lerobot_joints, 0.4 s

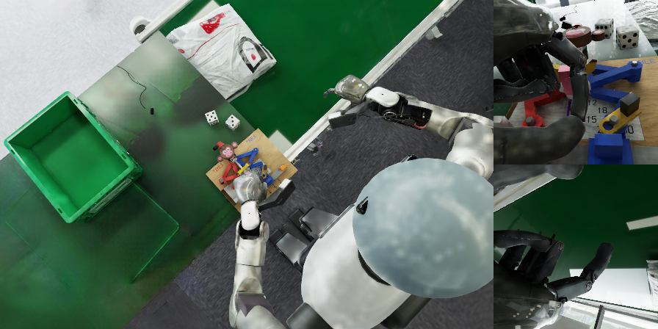R joints 1 -48 16 -110 34 15 20, 348 -342 128, 17 17 -97, 98 -1 18, 61, tips 96 87 104, 39 165 136, 15 103 70, -4 109 76, -20 105 68. L joints -18 11 -50 -89 -51 -14 17, 322 27 79, 3 -38 -93, -92 34 -17, 0, tips 88 -116 93, 39 -123 124, 15 -102 70, -3 -112 70, -17 -107 70. Camera 246 168 1236, 14 -12 -98, -68 -73 -1
{"right_j1.pos": 1.4, "right_j2.pos": -47.9, "right_j3.pos": 16.5, "right_j4.pos": -110.3, "right_j5.pos": 34.2, "right_j6.pos": 15.0, "right_j7.pos": 19.8, "right_grip.pos": 68, "right_thumb_x.pos": 96.5, "right_thumb_y.pos": 87.1, "right_thumb_z.pos": 103.9, "right_index_x.pos": 39.5, "right_index_y.pos": 164.6, "right_index_z.pos": 136.1, "right_middle_x.pos": 14.9, "right_middle_y.pos": 103.5, "right_middle_z.pos": 69.9, "right_ring_x.pos": -3.6, "right_ring_y.pos": 109.0, "right_ring_z.pos": 76.3, "right_little_x.pos": -19.6, "right_little_y.pos": 104.7, "right_little_z.pos": 68.3, "left_j1.pos": -17.6, "left_j2.pos": 10.9, "left_j3.pos": -49.9, "left_j4.pos": -88.7, "left_j5.pos": -50.8, "left_j6.pos": -13.7, "left_j7.pos": 17.0, "left_grip.pos": 0, "left_thumb_x.pos": 88.1, "left_thumb_y.pos": -116.2, "left_thumb_z.pos": 92.9, "left_index_x.pos": 39.2, "left_index_y.pos": -123.4, "left_index_z.pos": 124.3, "left_middle_x.pos": 15.2, "left_middle_y.pos": -101.5, "left_middle_z.pos": 69.9, "left_ring_x.pos": -2.7, "left_ring_y.pos": -111.9, "left_ring_z.pos": 70.1, "left_little_x.pos": -17.1, "left_little_y.pos": -106.9, "left_little_z.pos": 70.0}

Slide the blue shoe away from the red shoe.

{"right_j1.pos": 1.5, "right_j2.pos": -47.9, "right_j3.pos": 16.4, "right_j4.pos": -110.3, "right_j5.pos": 34.2, "right_j6.pos": 15.0, "right_j7.pos": 19.8, "right_grip.pos": 66, "right_thumb_x.pos": 96.5, "right_thumb_y.pos": 87.1, "right_thumb_z.pos": 103.9, "right_index_x.pos": 39.5, "right_index_y.pos": 164.7, "right_index_z.pos": 136.1, "right_middle_x.pos": 14.9, "right_middle_y.pos": 103.5, "right_middle_z.pos": 69.9, "right_ring_x.pos": -3.6, "right_ring_y.pos": 109.0, "right_ring_z.pos": 76.3, "right_little_x.pos": -19.6, "right_little_y.pos": 104.7, "right_little_z.pos": 68.3, "left_j1.pos": -18.0, "left_j2.pos": 8.3, "left_j3.pos": -50.8, "left_j4.pos": -79.4, "left_j5.pos": -52.7, "left_j6.pos": -7.5, "left_j7.pos": 13.2, "left_grip.pos": 0, "left_thumb_x.pos": 88.1, "left_thumb_y.pos": -116.2, "left_thumb_z.pos": 92.9, "left_index_x.pos": 39.2, "left_index_y.pos": -123.3, "left_index_z.pos": 124.2, "left_middle_x.pos": 15.2, "left_middle_y.pos": -101.5, "left_middle_z.pos": 70.0, "left_ring_x.pos": -2.7, "left_ring_y.pos": -111.9, "left_ring_z.pos": 70.1, "left_little_x.pos": -17.1, "left_little_y.pos": -106.9, "left_little_z.pos": 70.0}
